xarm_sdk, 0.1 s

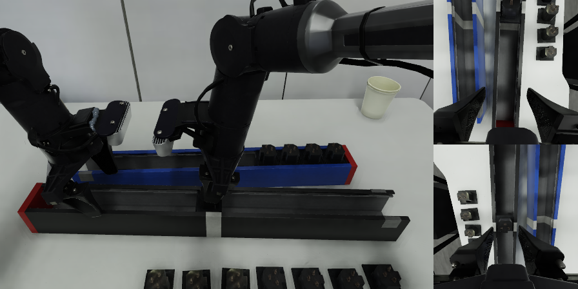R 316 0 99, 0 18 -98, 100 -2 0, 49. L 321 175 83, -2 -28 -96, -100 2 1, 82. Camera 8 -5 435, 76 -1 -65, -1 -100 0
right.set_servo_cartesian([315.9, 0.2, 99.2, 180.0, -10.1, 88.7])
right.set_gripper_position(417)
left.set_servo_cartesian([320.7, 175.1, 83.0, 179.2, -16.4, -91.1])
left.set_gripper_position(694)

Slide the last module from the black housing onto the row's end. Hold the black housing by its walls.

right.set_servo_cartesian([316.2, -0.8, 89.9, 180.4, -9.4, 88.5])
right.set_gripper_position(408)
left.set_servo_cartesian([320.3, 175.1, 82.8, 179.1, -16.4, -91.2])
left.set_gripper_position(696)
